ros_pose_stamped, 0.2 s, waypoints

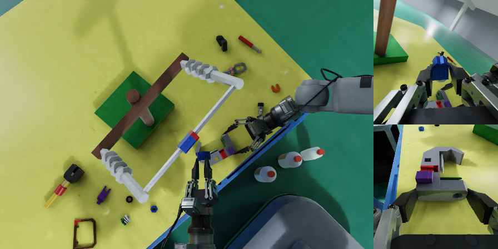R 453 -94 17, 22 83 -51, 97 -26 -1, 74. L 470 28 171, 70 -69 -20, -51 -67 53, 26. Camera 463 91 957, 14 -13 -98, -67 -74 0
right_pose: {position: {x: 0.4527, y: -0.0942, z: 0.0168}, orientation: {x: -0.690, y: -0.527, z: -0.391, w: 0.306}}
right_gripper: {position: 0.0740}
left_pose: {position: {x: 0.4697, y: 0.0281, z: 0.1715}, orientation: {x: 0.770, y: -0.078, z: 0.493, w: 0.397}}
left_gripper: {position: 0.0259}

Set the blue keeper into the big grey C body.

right_pose: {position: {x: 0.4550, y: -0.0892, z: 0.0507}, orientation: {x: -0.673, y: -0.554, z: -0.384, w: 0.303}}
right_gripper: {position: 0.0323}
left_pose: {position: {x: 0.4678, y: 0.0270, z: 0.1734}, orientation: {x: 0.769, y: -0.139, z: 0.513, w: 0.354}}
left_gripper: {position: 0.0001}
